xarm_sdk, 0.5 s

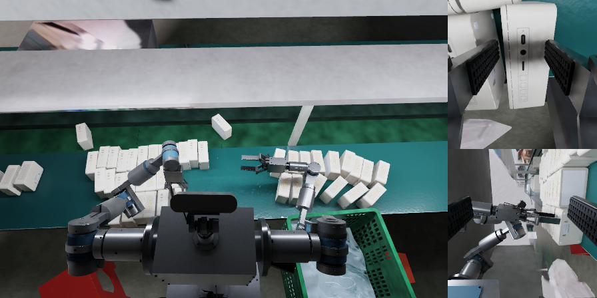R 448 -129 241, 7 100 -1, 0 -1 -100, 92. L 335 180 112, -15 2 -99, -1 -100 -2, 49. Camera -185 -38 1352, 54 -1 -84, 1 -100 2
right.set_servo_cartesian([447.8, -128.9, 240.6, -90.8, 0.1, -3.9])
right.set_gripper_position(842)
left.set_servo_cartesian([335.1, 179.7, 112.3, -178.8, 8.7, -0.3])
left.set_gripper_position(445)

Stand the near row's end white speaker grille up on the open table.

left.set_servo_cartesian([335.2, 176.4, 106.8, -183.9, 8.7, -0.8])
left.set_gripper_position(606)
